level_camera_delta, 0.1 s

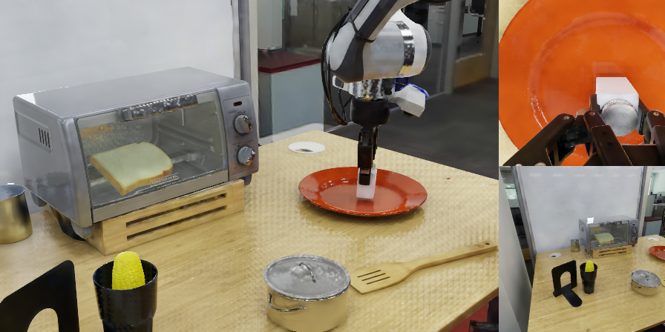R 235 465 1220, 1 100 0, -27 1 -96, 35. Camera 519, 0 34 94, 100 0 0

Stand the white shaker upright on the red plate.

R494504505500500501465
